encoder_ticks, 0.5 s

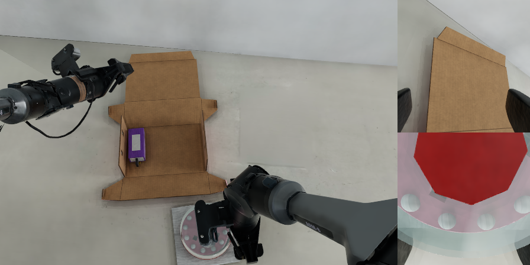R joints 46 106 -52 -2 41 -56, 208 -92 16, -1 -5 -100, 98 22 -2, 91. L joints 0 117 -65 64 -24 -95, 521 228 105, 76 -35 -55, 10 -77 62, 83. Camera 21 -21 713, 51 5 -86, 9 -100 0
2575,3256,1452,2029,2517,1411,91,2048,3382,1304,2773,1776,962,83

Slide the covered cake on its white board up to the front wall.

2628,3279,1399,2057,2534,1481,92,2106,3496,1197,2891,1605,836,84
